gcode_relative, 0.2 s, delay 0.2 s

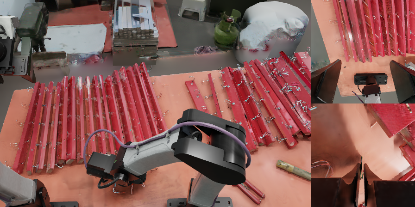R 139 -63 21, 50 -3 -86, 85 -17 50, 6. L 278 274 320, 48 -2 -88, -3 -100 1, 87. Camera -182 -95 764, 63 -2 -78, -3 -100 0

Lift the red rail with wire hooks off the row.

T1 G91 G1 X6.4 Y-13.4 Z30.1 A0.2 B0.8 C-1.9 S20.0
